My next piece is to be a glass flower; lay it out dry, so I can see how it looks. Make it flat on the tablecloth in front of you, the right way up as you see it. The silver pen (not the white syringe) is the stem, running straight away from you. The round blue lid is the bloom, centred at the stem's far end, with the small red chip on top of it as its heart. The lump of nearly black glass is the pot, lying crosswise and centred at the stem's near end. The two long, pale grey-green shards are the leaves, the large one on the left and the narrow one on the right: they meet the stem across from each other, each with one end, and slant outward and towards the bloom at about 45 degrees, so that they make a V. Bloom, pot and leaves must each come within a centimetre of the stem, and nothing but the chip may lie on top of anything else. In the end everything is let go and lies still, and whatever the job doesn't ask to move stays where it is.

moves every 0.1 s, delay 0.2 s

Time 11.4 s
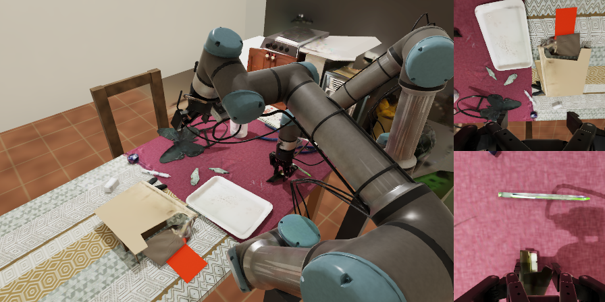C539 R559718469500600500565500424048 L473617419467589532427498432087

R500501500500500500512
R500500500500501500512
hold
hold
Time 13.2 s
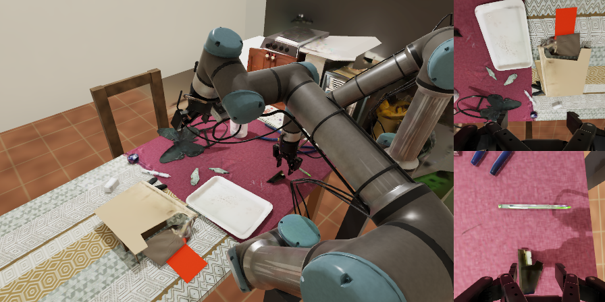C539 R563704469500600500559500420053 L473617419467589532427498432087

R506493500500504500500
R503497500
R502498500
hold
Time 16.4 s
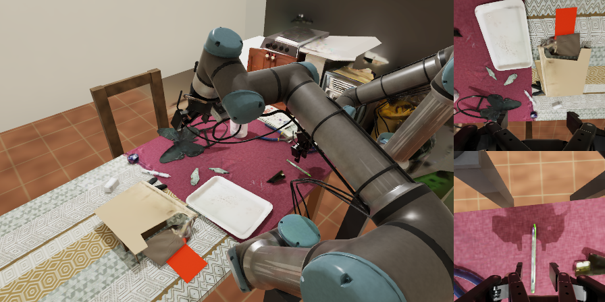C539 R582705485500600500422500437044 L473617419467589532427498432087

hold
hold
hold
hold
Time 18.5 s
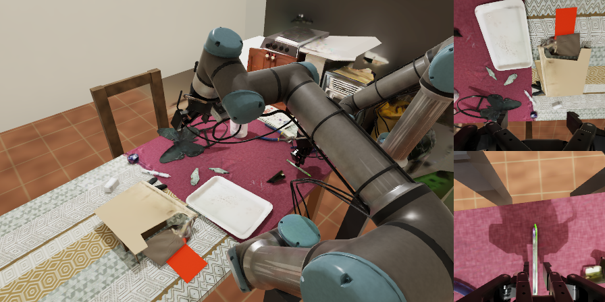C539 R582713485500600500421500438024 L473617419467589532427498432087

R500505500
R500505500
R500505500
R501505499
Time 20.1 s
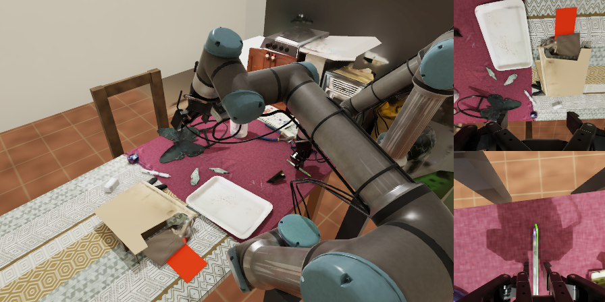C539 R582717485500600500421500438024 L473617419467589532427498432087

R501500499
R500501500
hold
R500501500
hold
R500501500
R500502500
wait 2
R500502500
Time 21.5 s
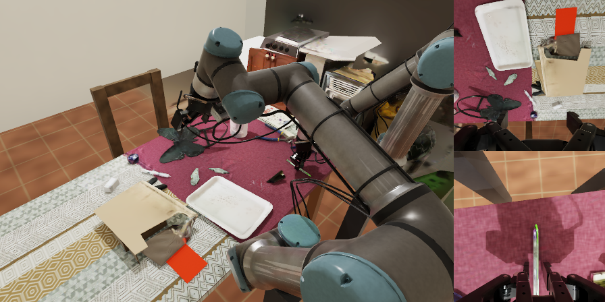C539 R582718485500600500421500438024 L473617419467589532427498432087

R500502500
hold
hold
R500501500
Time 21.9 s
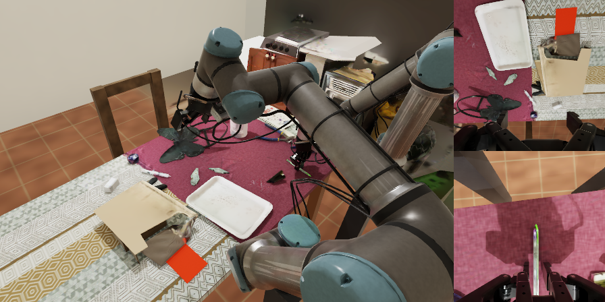C539 R582718485500600500421500438024 L473617419467589532427498432087

R500501500
R500500500
hold
R500499500
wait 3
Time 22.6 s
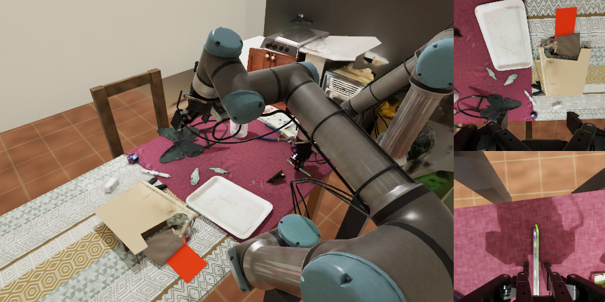C539 R582719485500600500421500438024 L473617419467589532427498432087

R500498500
R500498500
R500498500
hold
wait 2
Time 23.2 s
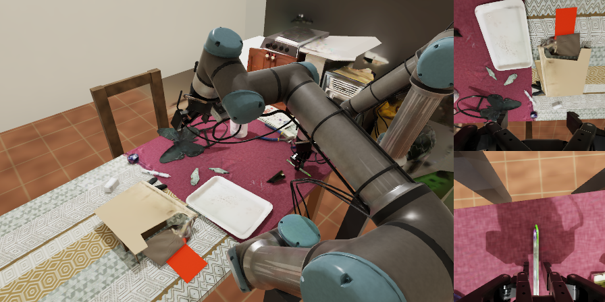C539 R583718485500600500421500438024 L473617419467589532427498432087

hold
hold
R500500500500500500476
R500500500500500500476
R500500500500500500476
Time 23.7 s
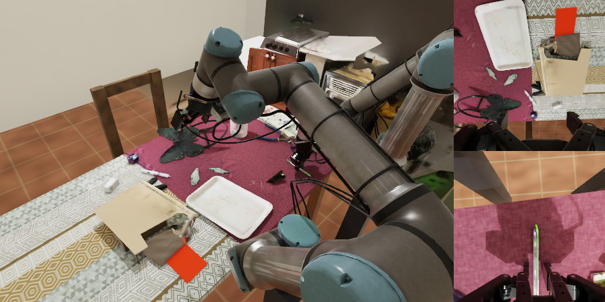C539 R582718485500600500421500438024 L473617419467589532427498432087

hold
R500500500500500500484
R500500500500500500493
R500500500500500500493
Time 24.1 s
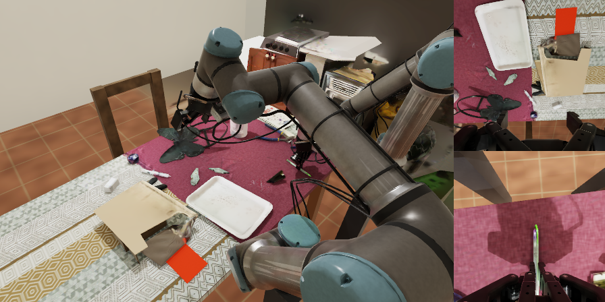C539 R582718485500600500421500438008 L473617419467589532427498432087

R500500500500500500493
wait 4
R500489500
R500478500
R496467500
R492459500
R482455501
R474452501
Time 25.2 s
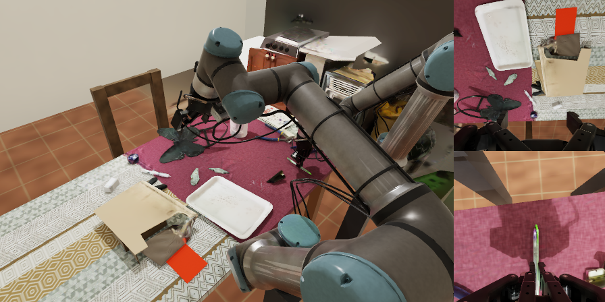C539 R582713485500600500421500438008 L473617419467589532427498432087

R477463501
R483474501
R490485500
R495492500
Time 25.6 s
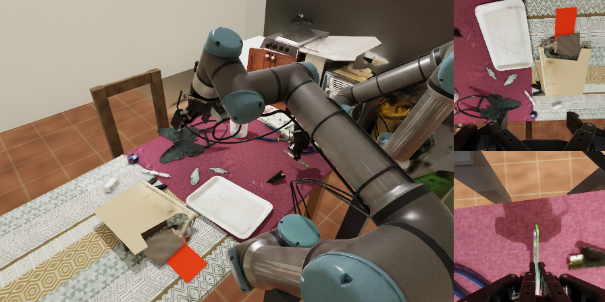C539 R577703485500600500421500438008 L473617419467589532427498432087

R497496500
R499498500
hold
hold
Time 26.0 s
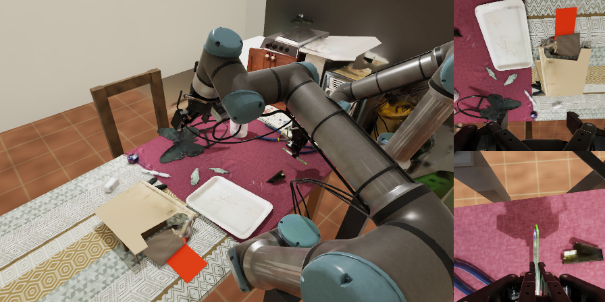C539 R575701485500600500421500438008 L473617419467589532427498432087

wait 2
R492501501
R472501503500498500493
R444504505500496500493
R416510504500494500493
R398518500500493500493
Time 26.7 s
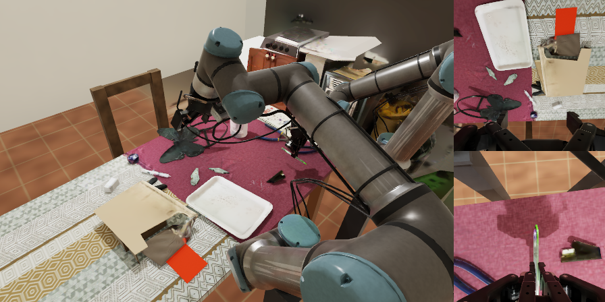C539 R572700486500600500422500438008 L473617419467589532427498432087

R394525494500493500493
R410525491500494500493
R437520492500496500493
R462514494
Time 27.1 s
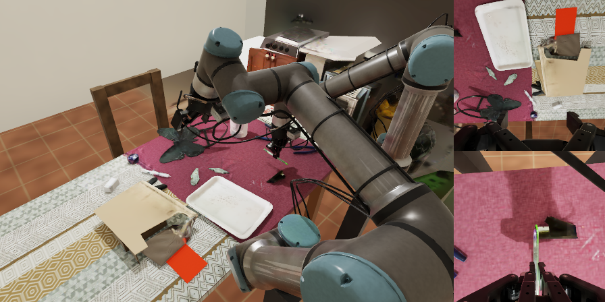C539 R548704486500600500425500434008 L473617419467589532427498432087

R480509496
R490505498
R495503499
R498502500
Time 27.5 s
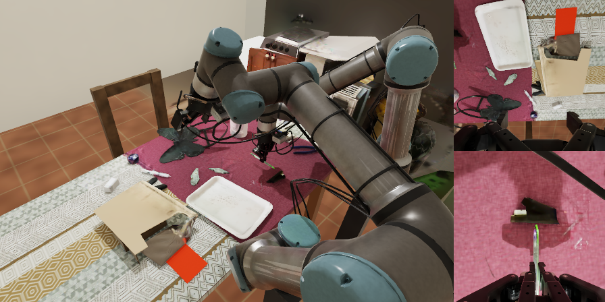C539 R539707484500600500427500432008 L473617419467589532427498432087

hold
hold
R502499500
R502499500
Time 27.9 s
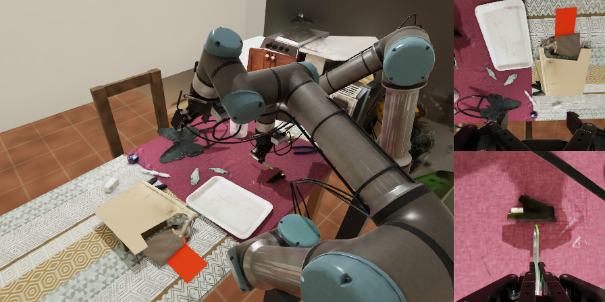C539 R538708484500600500427500432008 L473617419467589532427498432087

R502499500
R502499500
hold
hold
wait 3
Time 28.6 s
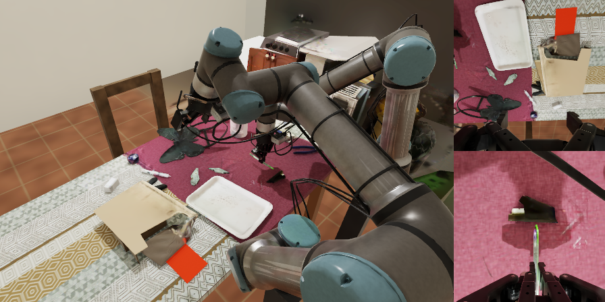C539 R539708484500600500427500432008 L473617419467589532427498432087

R501505500
R502511499
R502517500
R501521500
R501524500
R500525500
R500523500
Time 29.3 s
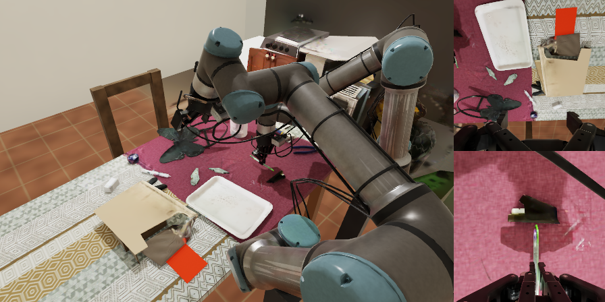C539 R539711484500600500427500432008 L473617419467589532427498432087

R500518500
R500513500
R500509500
R500506500
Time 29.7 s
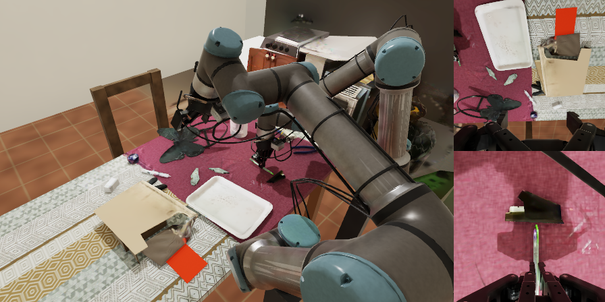C539 R539716484500600500427500432008 L473617419467589532427498432087

R500504500500500500514
R500503500500500500512
R500502500500500500512
R500502500500500500512
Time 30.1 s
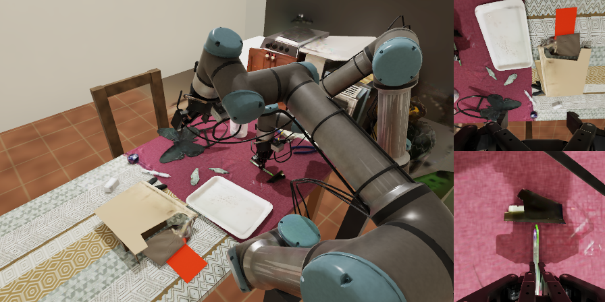C539 R539717484500600500427500432008 L473617419467589532427498432087

R500501500500500500510
hold
hold
hold
